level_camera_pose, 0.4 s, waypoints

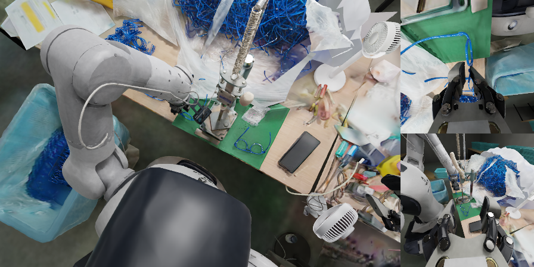R 390 482 -22, -64 8 76, 77 0 64, 59. L -77 856 272, 1 100 -2, -62 -1 -78, 8. Camera 921, 0 98 20, 100 0 0
R597621244436508576577500564059 L481714318501600498438499422008

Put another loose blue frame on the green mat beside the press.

R598621244436508576577500564060 L481721318501600497438498422035
